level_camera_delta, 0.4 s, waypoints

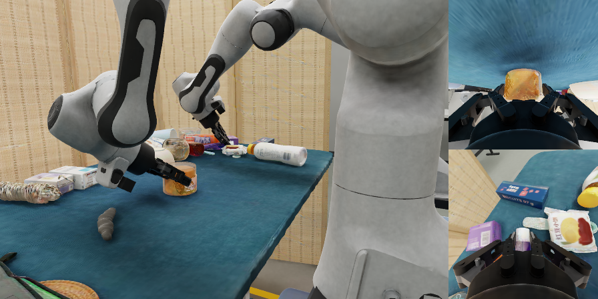R 14 242 1348, 57 79 21, 4 23 -97, 31. L -121 236 808, 59 56 58, -70 0 71, 85. Camera 270, 0 20 98, 100 0 0

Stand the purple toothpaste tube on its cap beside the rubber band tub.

R501498498499500499487 L500500500500500500500
